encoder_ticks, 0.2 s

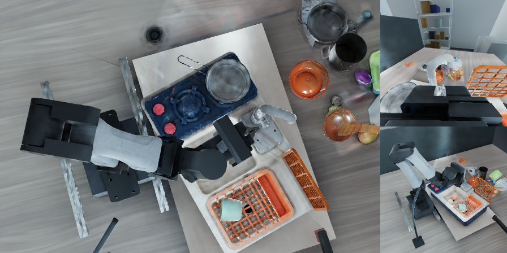R joints -28 69 14 34 -40 -13, 307 -49 166, 93 23 -28, 24 -97 -2, 0. Camera 126 -181 1525, 4 13 -99, 95 -30 0
1728,2837,2203,2434,1591,1897,0

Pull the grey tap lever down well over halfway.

1733,2795,2241,2363,1597,1898,0
